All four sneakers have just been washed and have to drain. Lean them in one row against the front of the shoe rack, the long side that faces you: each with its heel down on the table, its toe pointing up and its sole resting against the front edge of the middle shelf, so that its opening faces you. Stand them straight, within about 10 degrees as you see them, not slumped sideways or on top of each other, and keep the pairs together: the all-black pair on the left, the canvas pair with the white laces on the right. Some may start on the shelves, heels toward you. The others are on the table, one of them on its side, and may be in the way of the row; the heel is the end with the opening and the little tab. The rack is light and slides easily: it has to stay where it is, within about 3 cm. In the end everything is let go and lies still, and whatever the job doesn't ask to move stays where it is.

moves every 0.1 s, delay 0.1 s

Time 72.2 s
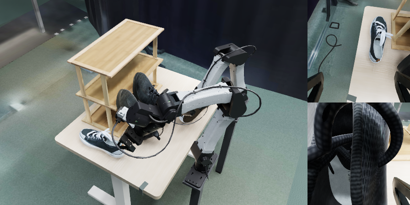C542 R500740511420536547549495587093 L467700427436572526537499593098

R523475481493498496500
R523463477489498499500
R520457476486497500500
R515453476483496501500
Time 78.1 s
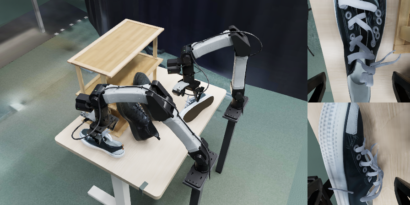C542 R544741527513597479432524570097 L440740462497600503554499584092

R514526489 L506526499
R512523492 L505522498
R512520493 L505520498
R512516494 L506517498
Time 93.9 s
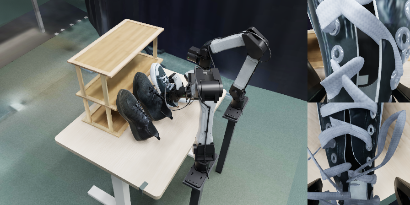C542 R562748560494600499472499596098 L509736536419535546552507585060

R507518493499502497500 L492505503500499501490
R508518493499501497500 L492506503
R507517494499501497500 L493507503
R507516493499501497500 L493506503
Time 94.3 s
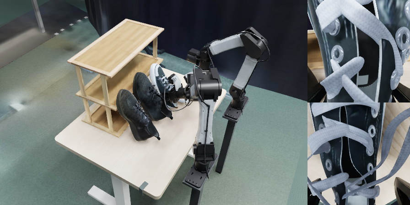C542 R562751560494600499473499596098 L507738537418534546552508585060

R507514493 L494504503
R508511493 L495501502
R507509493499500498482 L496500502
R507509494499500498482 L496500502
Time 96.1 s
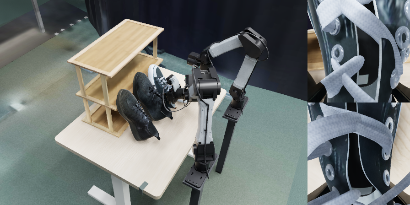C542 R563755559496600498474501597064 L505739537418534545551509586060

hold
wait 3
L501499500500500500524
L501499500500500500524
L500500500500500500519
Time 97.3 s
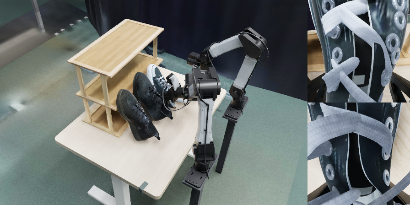C542 R563755559496600498474501597064 L505738538418534545551508586082

R498491500500501501490 L524481484498500494500
R496481500501502502490 L528467485502500492500
R489472500502504507490 L527459482504498492500
R478464504503505512490 L525454482507498491500
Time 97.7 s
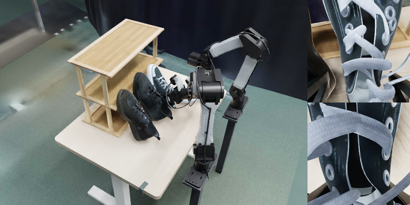C542 R566754557499600496475503597064 L512737531421546540552517584082

R466461507505507518490 L521454480509498492500
R462461506504509521490 L516456478509498492500
R464465504503508521490 L512465481508499493500
R463467504503508522490 L510468480508500494507
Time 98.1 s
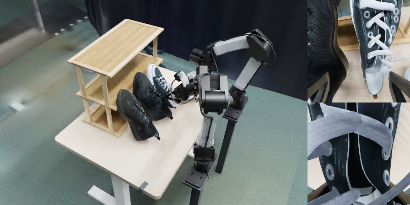C542 R563748557490600500481498598063 L518725521423551538551513585082

R463468503502508523490 L508469476507501496507
R465470501502508523490 L507471474506501496500
R469474499501508522490 L505474469504501497500
R474479497500508522490 L504479466502501497500
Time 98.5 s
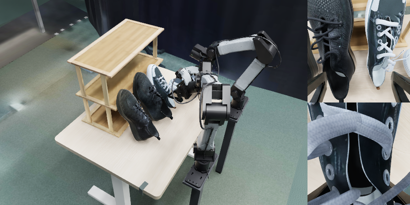C542 R555742558473596507489490599063 L519715513425552541551507586089

R478482496499508520490 L504481466502501498500
R479482497499507521490 L503483467502501498508
R478481497499507521490 L503487470501502498508
R480481497499506520490 L503490474
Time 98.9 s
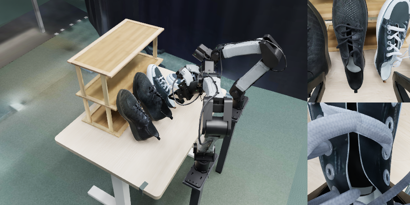C542 R551741558457590512499486599063 L519706501426553542551503586095

R482482497499504516490 L503495482
R483482497499503514490 L503497485
R483482498499503514490 L503497487499501499500
R483481499500503514490 L503496487
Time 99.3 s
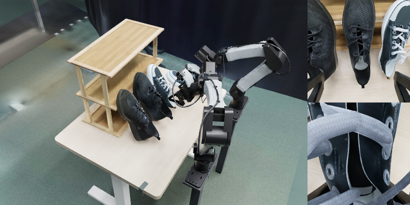C542 R549740558449585515506486599063 L519703495427553542552503586096

R484481499500502514490 L503495490501501499500
R484481499500502513490 L503493492
R485481499500501512490 L503493493
R485480499500501512490 L503492493502502499500
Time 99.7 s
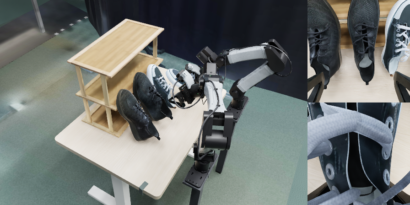C542 R548740558444581518511486598063 L519702491427554542551504586096

R485480500500501512490 L503491493502502499500
R485480500500501511490 L503492495502502499500
R486481500500500509490 L503493499
R487481500501499508490 L503495501
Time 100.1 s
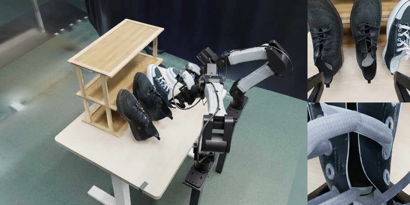C542 R547740558441578519513487598063 L519701489427554542552503586096

R488481500501499508490 L503495501
R488481500501499508490 L503495501
R488481500501499508490 L503495501
R489483500501499507490 L502496500
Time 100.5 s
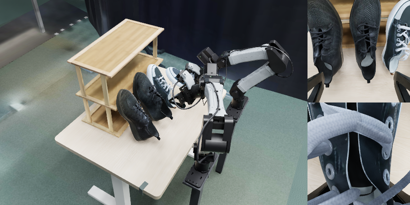C542 R546739558439577519514486598063 L519701489428554543552502585096

R491487500500499505490 L501498500
R493489501500499504490
R494490502
R495490502
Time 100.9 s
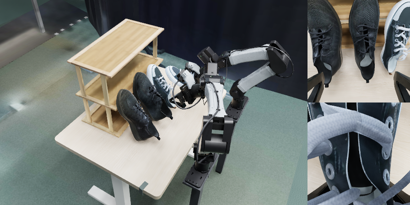C542 R545738557437576518513488598063 L520700489428554544553501585096

R496491503
R498494503
R499497502
hold
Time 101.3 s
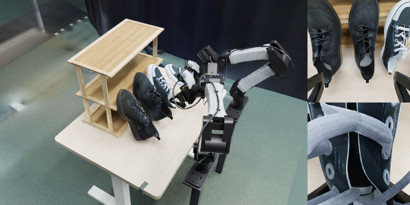C542 R543735557435574518513488598063 L520700489428554544553501585096

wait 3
R495499501501503504490
R490498501502505509490
R490501501501508512490
R496513499499511509490
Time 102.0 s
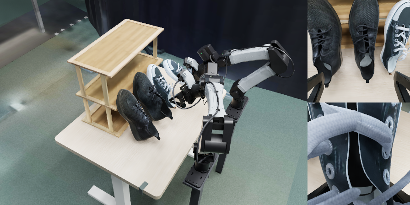C542 R538729559427564521516485598063 L520700489428554544553501585096

R498522499497514508490
R496522501497516509490
R492522505497518509490
R491526508496519508490
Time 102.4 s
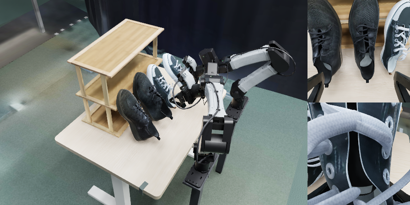C542 R529725557415544529526489596063 L520700489428554544553501585096

R492533511495519505490
R494536512495518502490
R502535511496515498490
R505534511497512496490
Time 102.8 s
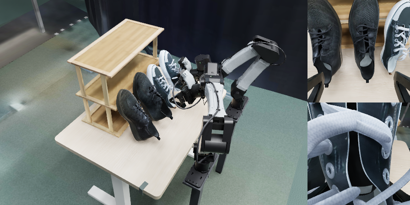C542 R522727558413534536537495593063 L520700489428554544553501585096

R505530510498510497490
R503530509499509497490
R506529507499508495490
R508527506499507495490
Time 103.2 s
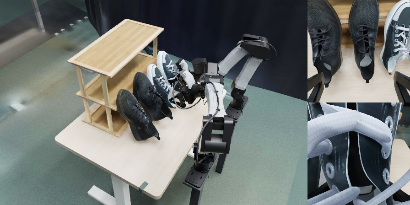C542 R518730560414532541542498591063 L520700489428554544553501585096

R508524506499506495490
R508524506499505495490
R508525506500505495490
R507523506500505496490
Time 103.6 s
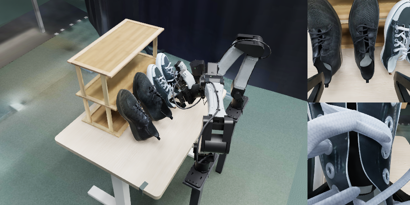C542 R517733561415532541543499590063 L520700489428554544553501585096

R509521506500505495490
R511519506500505494490
R511516505500505495490
R511516504500505495490
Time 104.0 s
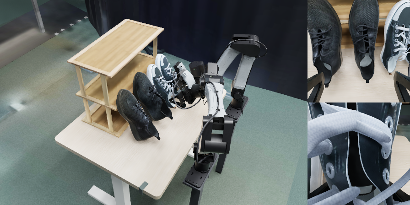C542 R516735561415532542544499590063 L520700489428554544553501585096

R511516505500505495490
R511516505500505495490
R510514504500504496490
R509511502500503497490
R507508501
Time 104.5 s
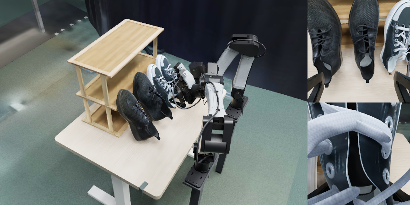C542 R517737562417533544546498589063 L520700489428554544553501585096

R506508500500501497490
R505508500500500497490
R505507500500500497490
R505507500500500497490
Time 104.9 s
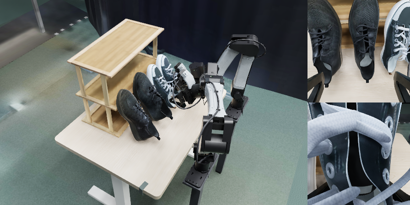C542 R518737562417533545547498588063 L520700489428554544553501585096

R504507500500500497490
R504507500
R504506499
R504506499
R501503499500500499490
R498500500500501500490
R498500500500501500524
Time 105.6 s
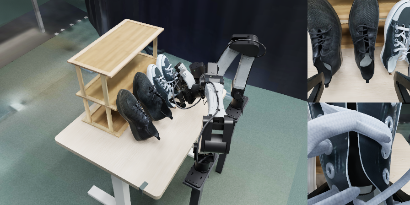C542 R518737562417533545547498588063 L520700489428554544553501585096

R499500500500501500524
R498500500500500500520
R493494499
R492493498500498503500
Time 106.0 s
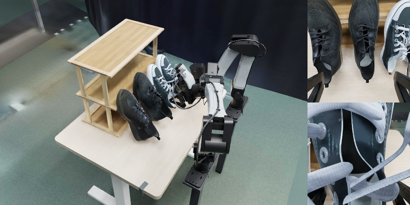C542 R520739563419535547549497587086 L520700489428554544553501585096

R492493498500498503500
R500487493498498501500
R509481489497498499500
R516466484496498499500
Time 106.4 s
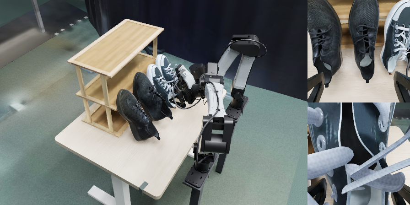C542 R522740562421540546549495587086 L520700489428554544553501585096

R520456483496500501500
R522449482497501503500
R520441484498502506500
R518437485497503507509
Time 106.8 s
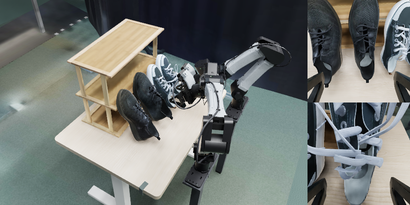C542 R534733554426552542545492589086 L520700489428554544553501585096

R517438486496503505509
R516442487494504504508
R515444488493504504505
R514448488492504501500
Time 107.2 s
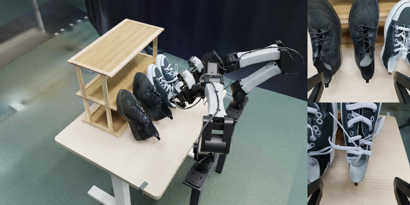C542 R542721549429557540544492589097 L520700489428554544553501585096

R513450488490504499500
R505461493492504502500
R497473497494504506500
R497486499496503505500
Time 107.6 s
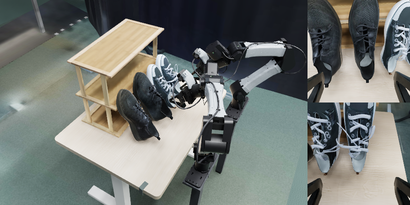C542 R547710545433564538546496589098 L520700489428554544553501585096

R497489499498502504500
R497488499498501504500
R497488499498501504500
R498489499499501503500
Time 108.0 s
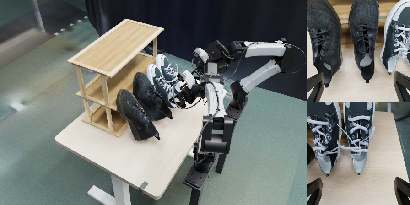C542 R546709545432563538547498588098 L520700489428554544553501585096

R499493499
R499497500
hold
hold
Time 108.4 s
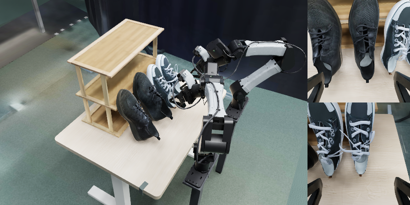C542 R546707545431562538548500588098 L520700489428554544553501585096

hold
hold
hold
hold
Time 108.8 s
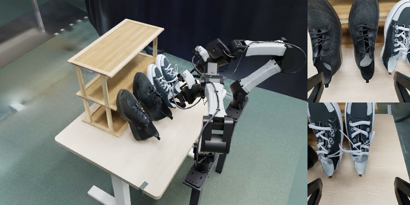C542 R546707545431562538548500588098 L520700489428554544553501585096

hold
hold
hold
hold
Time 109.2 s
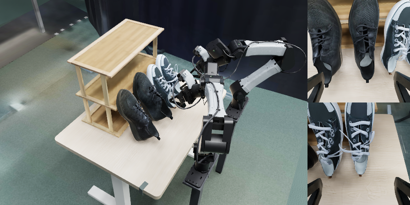C542 R546707545431562538548500588098 L520700489428554544553501585096

hold
hold
hold
hold
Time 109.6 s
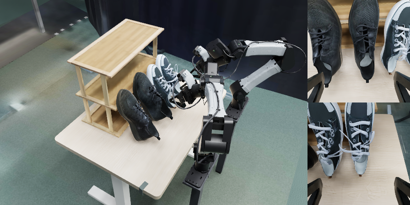C542 R546707545431562538548500588098 L520700489428554544553501585096

done
